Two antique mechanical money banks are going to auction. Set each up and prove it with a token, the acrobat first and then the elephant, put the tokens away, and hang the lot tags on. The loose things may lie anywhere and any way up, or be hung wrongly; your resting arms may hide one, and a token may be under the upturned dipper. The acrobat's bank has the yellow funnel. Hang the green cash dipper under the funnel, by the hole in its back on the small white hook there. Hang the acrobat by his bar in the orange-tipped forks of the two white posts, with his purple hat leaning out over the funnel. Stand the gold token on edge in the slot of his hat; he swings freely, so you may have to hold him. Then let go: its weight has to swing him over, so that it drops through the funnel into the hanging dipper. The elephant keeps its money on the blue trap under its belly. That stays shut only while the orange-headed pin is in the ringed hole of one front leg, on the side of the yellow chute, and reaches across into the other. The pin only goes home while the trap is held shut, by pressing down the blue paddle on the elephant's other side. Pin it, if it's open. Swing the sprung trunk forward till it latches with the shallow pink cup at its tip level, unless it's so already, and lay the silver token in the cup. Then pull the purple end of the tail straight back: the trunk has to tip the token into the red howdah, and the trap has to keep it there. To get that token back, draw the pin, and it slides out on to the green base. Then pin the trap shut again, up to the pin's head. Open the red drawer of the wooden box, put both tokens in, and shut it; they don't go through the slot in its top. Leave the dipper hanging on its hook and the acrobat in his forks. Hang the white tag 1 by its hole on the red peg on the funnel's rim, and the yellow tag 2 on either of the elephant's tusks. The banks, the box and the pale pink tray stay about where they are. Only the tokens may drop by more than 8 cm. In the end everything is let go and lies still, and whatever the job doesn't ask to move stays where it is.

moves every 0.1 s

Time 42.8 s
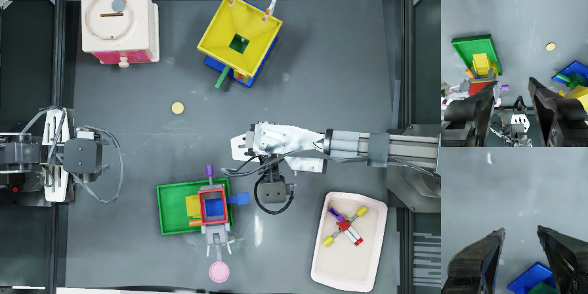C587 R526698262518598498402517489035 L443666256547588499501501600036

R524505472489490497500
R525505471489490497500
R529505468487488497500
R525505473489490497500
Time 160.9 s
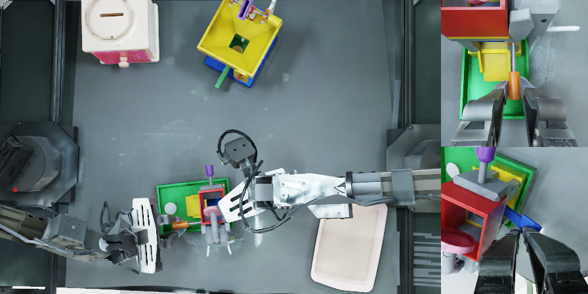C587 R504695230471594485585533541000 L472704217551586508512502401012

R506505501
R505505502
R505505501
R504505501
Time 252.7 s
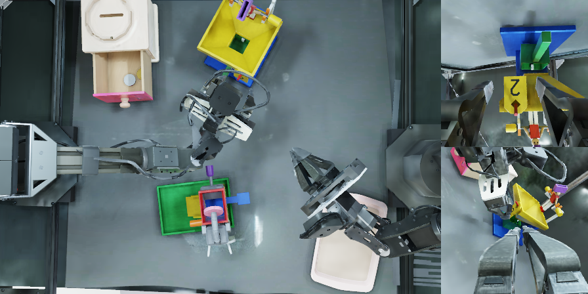C587 R529671258430516570541429557000 L504694297542551575414498550057

R497499499 L506499511
R496498499 L506499511
R497499499 L505499512
R497499499 L505498512
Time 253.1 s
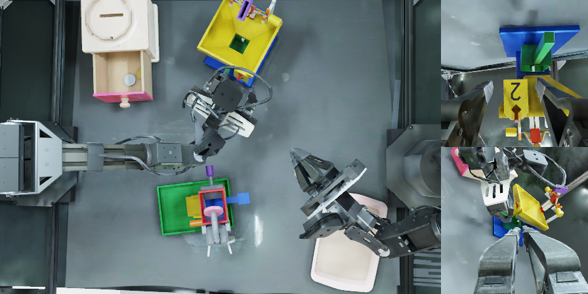C587 R529671258430516570541429557000 L506695299542551575414498551057

R497499500 L504497510
R497499500 L503496507
R497499499 L503496506
R498499500 L503495505
R498500500 L502495505
R498499500 L503494505
R498500500 L502495505
R498499500 L503494505
R498499499 L502495505
R498499500 L502495505
R498500500 L502495505
R498499499 L502495505
R498499500 L502495505
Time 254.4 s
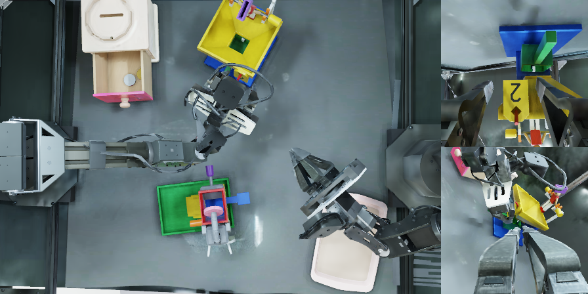C587 R529670258430516570541429557000 L506695300543551575414498550057

R498499500 L501496504
R498499500 L501497504
R498499500 L501498501
R498499500
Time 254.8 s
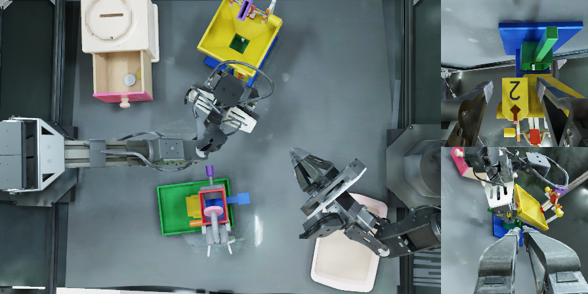C587 R529670258430515570541429557000 L506694301542551575413499550057

R498499499
R498500499
hold
hold
hold
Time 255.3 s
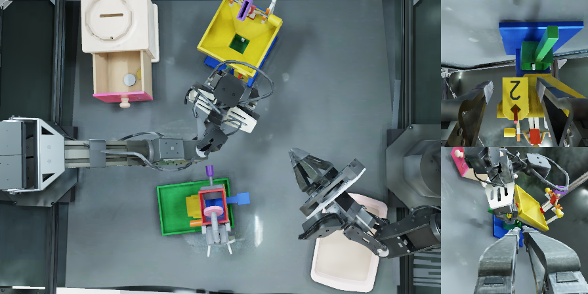C587 R529670258430515570541429557000 L506694301542551575413499550057

L500500501500500500460
L500499501500500500460
L500499501500500500460
L500499501500500500468
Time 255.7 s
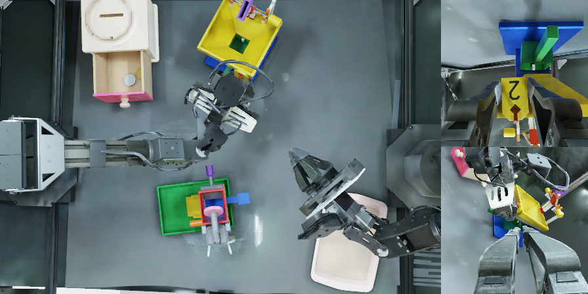C587 R528670258430515570541429557000 L506694301542551575413499549033

L500499501500500500468
L500499501500500500468
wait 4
L497495495
L494491491
L493489487
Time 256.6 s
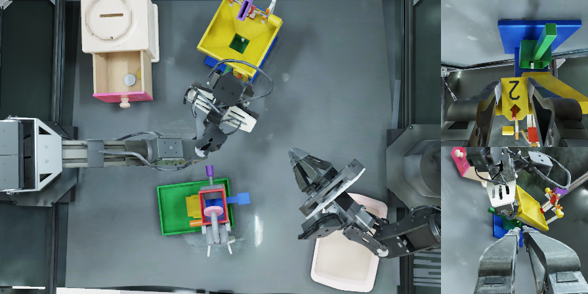C587 R528670258430515570541429557000 L506693300542551575413500549033

L492490484
L492492485
L494495490
L494495492
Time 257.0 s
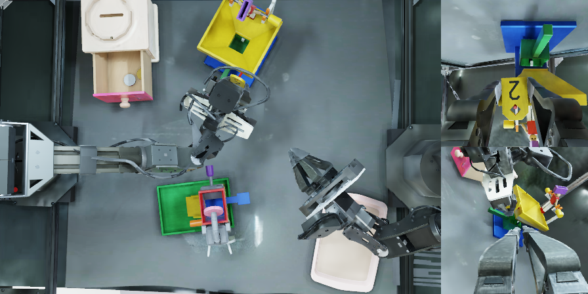C587 R528670258430515570541429557000 L504691297542551575413500549033

L494495491
L494494490
L494494489
L494496490
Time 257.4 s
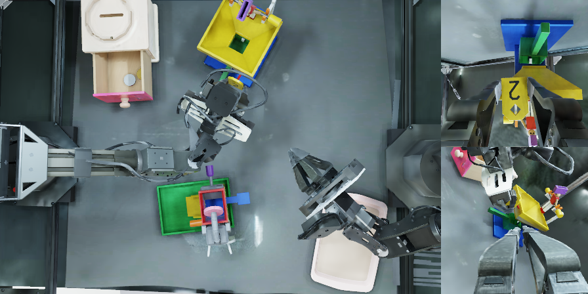C587 R528670258430515570541429557000 L503689296542551575412500548033

L495498491
L496500493
L497500495
L497500495
L497500495
L497500495
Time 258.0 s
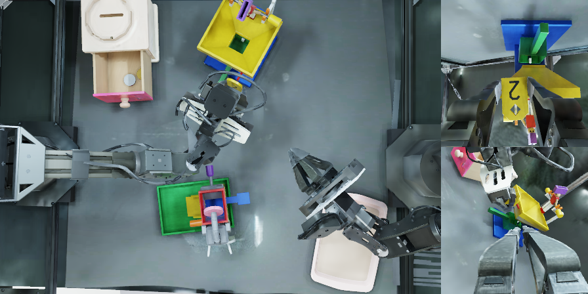C587 R528670258430515570541429557000 L503689295542551575412500548033

L497501495
L499500496
L499500498
hold
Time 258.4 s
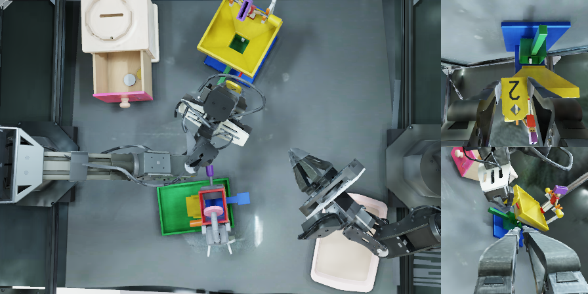C587 R528670258430515570541429557000 L502689294542551575413500549033

hold
R499503497494499497521 L499487493
R498506493489498495521 L499473486499498500490
R498505493488497495515 L500471484
R498504493488497495500 L502468480498498498490
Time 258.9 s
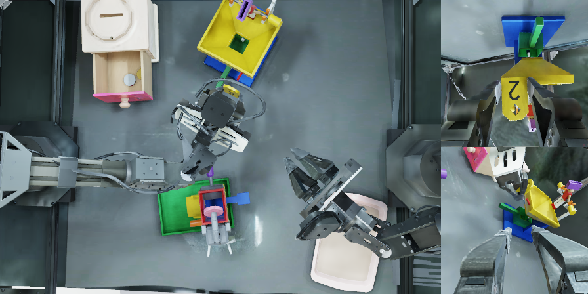C587 R528672256429527565536434566020 L501682289540552575412498548033

R498504493488497495500 L502467478497497498490
R497505492487497495500 L502463476497496498490
R498504494491497496500 L503473482498497498490
R498503494491497497500 L501477478497497498490
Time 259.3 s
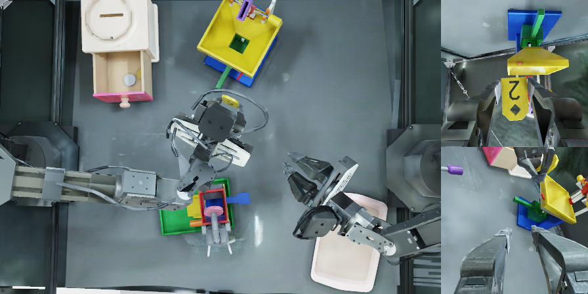C587 R527674253429539559530441575020 L500673282538554576411500545033

R498504492490496496500 L500477473497497499490
R497504491488496495500 L500473466496497499490
R498502494491497497500 L501480474497498499490
R498502493491496498500 L500485472496497499490
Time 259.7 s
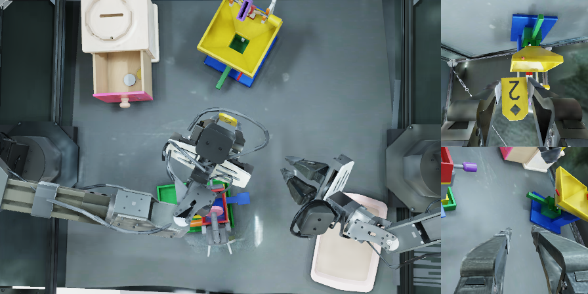C587 R526676251429548552525448582020 L499667273535556575409501542033

R498504491490495497500 L499487468495496500490
R497505489488494496500 L498486460495496500490
R497503492491496498500 L500492469497498500490
R497503492490496498500 L499497469497498501490
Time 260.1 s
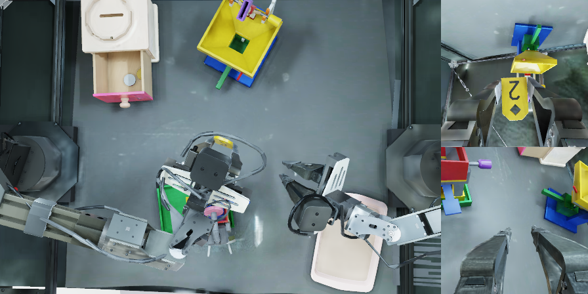C587 R526678248429557541518459589020 L497662261532561573407503538033

R496504490489494498500 L499500467496497501490
R496504488488493498500 L497500460495496501490
R497502491491495499500 L499500469496497501490
R497503490491495499500 L499502469496497500490
